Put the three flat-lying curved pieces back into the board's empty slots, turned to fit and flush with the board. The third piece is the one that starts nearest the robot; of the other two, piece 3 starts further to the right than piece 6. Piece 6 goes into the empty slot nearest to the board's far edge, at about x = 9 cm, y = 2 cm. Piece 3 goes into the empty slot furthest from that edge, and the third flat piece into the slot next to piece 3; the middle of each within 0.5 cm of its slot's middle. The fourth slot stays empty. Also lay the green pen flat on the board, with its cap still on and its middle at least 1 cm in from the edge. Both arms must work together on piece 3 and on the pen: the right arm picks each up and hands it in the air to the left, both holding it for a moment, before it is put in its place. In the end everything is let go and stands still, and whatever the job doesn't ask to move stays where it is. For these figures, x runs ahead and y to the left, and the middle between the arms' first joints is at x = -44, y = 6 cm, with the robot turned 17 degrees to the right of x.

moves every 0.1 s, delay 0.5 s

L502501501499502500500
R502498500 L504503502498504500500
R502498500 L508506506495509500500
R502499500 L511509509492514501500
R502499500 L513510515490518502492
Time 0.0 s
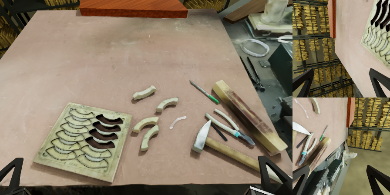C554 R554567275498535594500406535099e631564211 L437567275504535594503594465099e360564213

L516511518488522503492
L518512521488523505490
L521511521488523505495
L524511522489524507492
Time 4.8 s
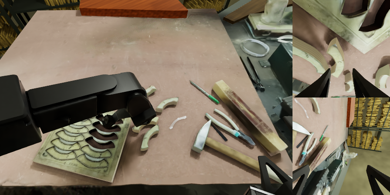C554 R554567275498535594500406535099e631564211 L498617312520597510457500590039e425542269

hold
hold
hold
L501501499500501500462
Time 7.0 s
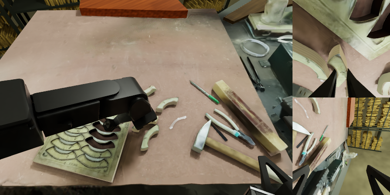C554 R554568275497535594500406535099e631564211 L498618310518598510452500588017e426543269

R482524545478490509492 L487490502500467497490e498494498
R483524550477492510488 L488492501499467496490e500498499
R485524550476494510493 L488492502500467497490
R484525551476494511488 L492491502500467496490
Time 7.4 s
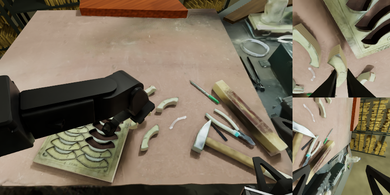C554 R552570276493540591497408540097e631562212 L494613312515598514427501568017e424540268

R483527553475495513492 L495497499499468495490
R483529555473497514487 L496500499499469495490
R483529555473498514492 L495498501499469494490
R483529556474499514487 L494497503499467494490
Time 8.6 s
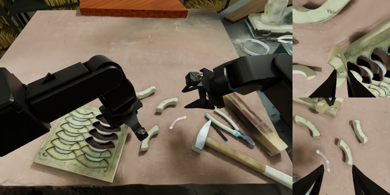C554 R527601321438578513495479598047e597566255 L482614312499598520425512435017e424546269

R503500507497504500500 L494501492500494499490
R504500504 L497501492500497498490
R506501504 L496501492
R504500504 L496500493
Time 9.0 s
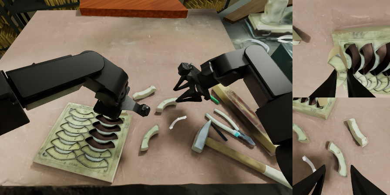C554 R523610330431572500495495600043e579564265 L471612317483597519470514406017e425534267

R504500504 L497500495
R503499503 L497500496
R501498502 L497500497
L496500498
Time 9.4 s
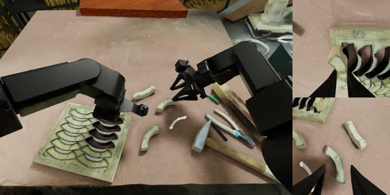C554 R521610332429570498497500600043e571560268 L469614315482596519478515404017e423535266

L496500499
L496500499
Re501494500 L496500499
Re501494500 L496500500
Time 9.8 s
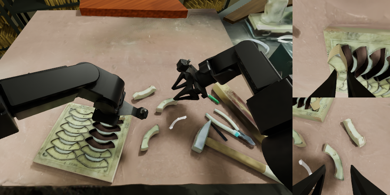C554 R522610332429571499498500600043e571559268 L469614313482597519478515404017e421535266

L497499500
L497499500
R498499499
hold
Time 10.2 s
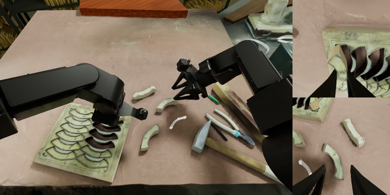C554 R522610333429570499499500600043e571559268 L469615313482597519478515404017e421535266

hold
hold
hold
hold
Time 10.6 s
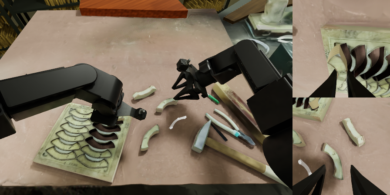C554 R523611333430571499499500600043e570558268 L468615312482597518479515403017e420535266

hold
hold
hold
hold
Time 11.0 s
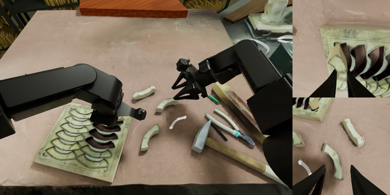C554 R522610333430571499499500600043e570558268 L468615312482597518479515403017e420535266

R502503500
R501506500500501500500 L500500500
R502516500500502499500 L499501499
R501523498 L499501498
R502529496499501499500 L498502497500499500490
R500525497 L498502497
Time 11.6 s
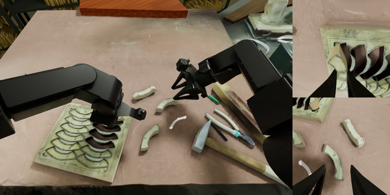C554 R522610333429570499499500600043e571558268 L468615312482597518479515403017e420535266

R498516497e496502501 L499503496
R500514498e493498502 L499503496
R502511497 L499504496
R501505500 L499505496
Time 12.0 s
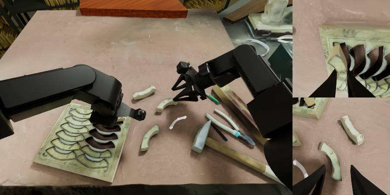C554 R523615333429571502501499600043e572560268 L468615312483597519479515403017e419535265

L499506497
L499506497
L499508498
L499508498
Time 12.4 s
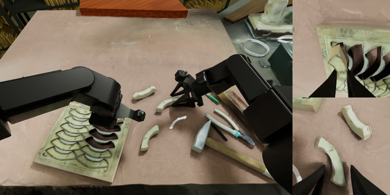C554 R522621332429570501502500600043e571562268 L468615311483597519480515403017e419535265

L499508498
L499506499
Re496494501 L499506499
Re497494501 L499505499
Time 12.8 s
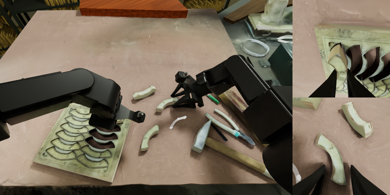C554 R523622332429570501502500600043e571562268 L467616311483597519480516403017e418535265

R502499500 L499505499
R499498501 L499505499
R497498500 L499505499
L499504500
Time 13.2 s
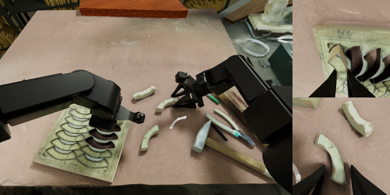C554 R523623332429571501502500600043e571562268 L467617310482597519480515403017e418536265

L500502500
L500502499
hold
hold
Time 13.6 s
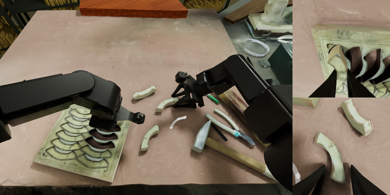C554 R523623332430571501502500600043e570561268 L467617310482597519480515403017e418536265

hold
hold
hold
hold
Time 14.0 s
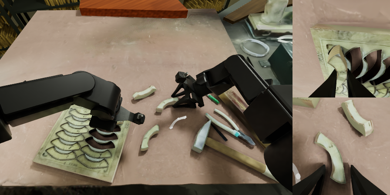C554 R523623332430571501502500600043e570561268 L467617310482597519480515403017e418536265

hold
R500500500499500500460 L500500500500500500514
R500500500499500500460 L501500500500500500512
R501501501500501499472 L501500500500500500511
R500501500500500500481
R500502498500500501481 L501498501
R500503498499500500481 L501498501
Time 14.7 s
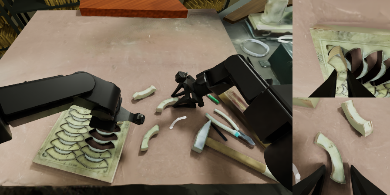C554 R523622332429571501502500600036e570561268 L467618310482597519480515403017e418536265

R499501498 L501498501
R500502499 L501498501
hold
R500499500 L500496501
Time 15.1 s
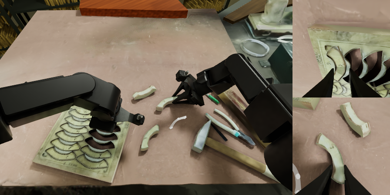C554 R523622333430571502502499600020e570561269 L467618310482597518480514403027e418537265

R499495500 L500493501
R499488499 L500484500
R498480500 L501477500
R494475495501496501490 L504468500500506499500
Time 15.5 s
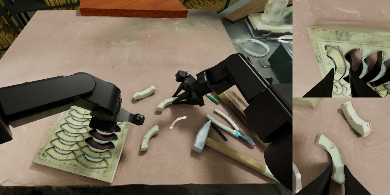C554 R523622333430571502502500600020e570561269 L467618310482597518480515403027e418537265

R492472492502494500490 L506465500500512500500
R481470487502490501490e499479500 L510470499500519500500
R475476481502486500490e493478502 L512474499500524500500
R472488476502483497490 L514479499501529501505
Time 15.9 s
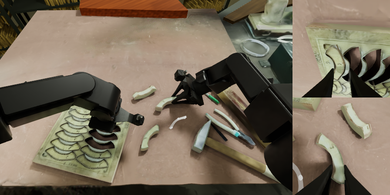C554 R522620332430572501502501600020e570560268 L466617310481597518480514403027e418536265

R466491473501482499490 L518481497501534501505
R458489471500481501490 L522484494499534500500
R454487470501480502490 L523490492497534500500
R461488475501483502490 L524494490497536500500
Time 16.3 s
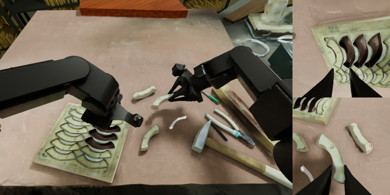C554 R518611328429570495494501600020e572557268 L467608308484597518459510409027e418531264

R469489478501486501490 L528490486497538499500
R481491486502490498490 L525484481500545503505
R486494490502493499490 L521479479502548506505e518427476
R493497495501496499490 L506483480503541511505
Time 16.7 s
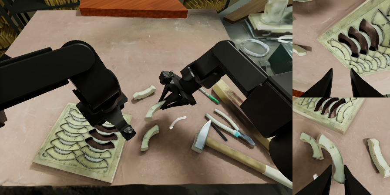C554 R508610318433572480472501596020e568554269 L471600308489596526421507439031e417531264

R495497496e491485500 L508492488502536506500
R497498498e490482500 L506499489500531506500
R500497497502497496490 L508496493502527504500
R497496498 L507496499503519502500e496500499
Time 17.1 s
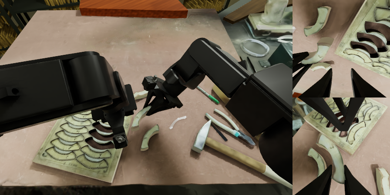C554 R498607312435570470458500591020e562551270 L481598306506597524402510485034e420526262

R496497498 L505499499502513502500e494506502
R496498499e491486499 L505502499500508500500
R498497499e490484499 L502506500499503499500
R503500499501499497490 L499504502
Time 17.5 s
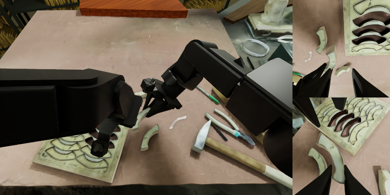C554 R498607311436571469457500590020e560548270 L485595301512597522406503535037e423512257

L498502502
L498500503
L498500502
R502502501 L498500502
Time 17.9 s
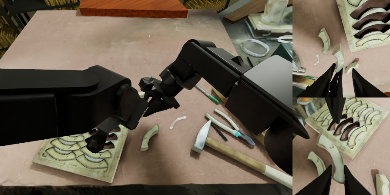C554 R496606311436570469455499589020e559546270 L488595301513597523414500551037e423513257

R502503500 L498500502
L498500502
hold
hold
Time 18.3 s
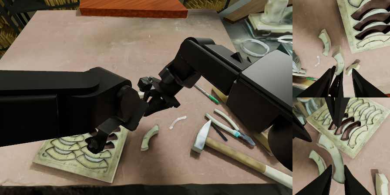C554 R496605310437571469455499589020e558543270 L488595301513597522414500552037e423513257

hold
hold
L502502501
L503505502500499500500
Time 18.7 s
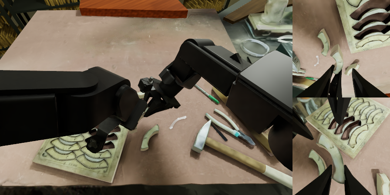C554 R496606310437571468455499589020e558543270 L488595301513597522414500551037e422514257

L506511503500497501500
L509515504500496501500
L513518503500497500500e511519513
L513519502500498500500e510520513
L511516501
L508511501
L506506501
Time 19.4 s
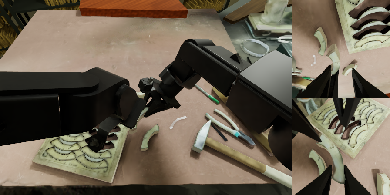C554 R496606310437571468455499589020e558543270 L487597304512596524412499548037e423516258

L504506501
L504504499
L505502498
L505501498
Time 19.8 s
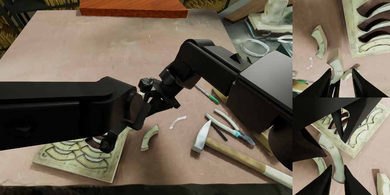C554 R496606310437571468455499589020e558543270 L490604305512596524410500544037e425522262

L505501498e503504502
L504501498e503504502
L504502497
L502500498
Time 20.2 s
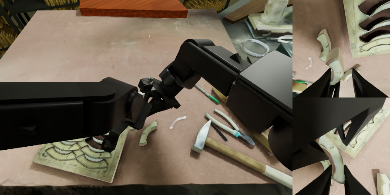C554 R496606310437571468455499589020e558543270 L490605306512596525410500544037e425523263

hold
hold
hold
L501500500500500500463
